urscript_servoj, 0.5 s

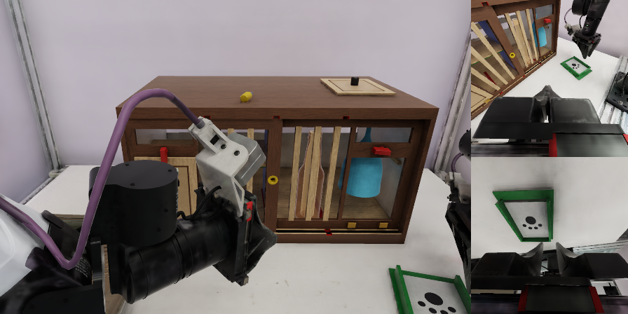R joints -11 90 59 -61 -1 3, 213 -344 73, -3 2 -100, -24 -97 -1, 30. L joints -67 78 23 50 -19 -1, 200 -29 164, 66 -75 -9, -75 -66 -1, 0. Camera -145 6 425, 92 2 -40, 2 -100 0
servoj([-0.1845, 1.5701, 1.0258, -1.0714, -0.0094, 0.0540]) # right
rq_move(168) # right
servoj([-1.1745, 1.3624, 0.4001, 0.8714, -0.3287, -0.0250]) # left
rq_move(255) # left

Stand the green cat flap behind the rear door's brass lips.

servoj([-0.1793, 1.6036, 0.9852, -0.9689, -0.0058, 0.0510]) # right
rq_move(170) # right
